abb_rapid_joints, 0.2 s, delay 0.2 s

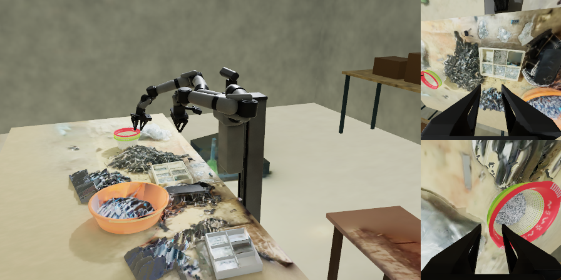R joints -15 102 -13 -103 0 -28 -57, 465 -454 106, 22 9 -97, 91 35 24, 39. L joints -65 77 -40 -134 9 -42 -84, 340 88 265, -1 -23 -97, -1 97 -23, 39. Torso joints 600. Base. Camera 758 1769 834, -31 -89 -34, -94 33 0
T_ROB_R: MoveAbsJ [-15.0,102.5,-12.8,-103.1,0.3,-27.9,-57.4], vmax, fine, tool0;
T_ROB_R: g_MoveTo 39.4;
T_ROB_L: MoveAbsJ [-64.7,76.5,-40.3,-134.5,9.0,-42.3,-84.4], vmax, fine, tool0;
T_ROB_L: g_MoveTo 39.2;
Set_torso [600.0];
Set_base [0.0,0.0,0.0];

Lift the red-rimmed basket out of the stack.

T_ROB_R: MoveAbsJ [-14.7,102.5,-12.5,-103.1,0.2,-27.8,-57.4], vmax, fine, tool0;
T_ROB_R: g_MoveTo 0.0;
T_ROB_L: g_MoveTo 39.6;
Set_base [-0.3,0.0,0.0];
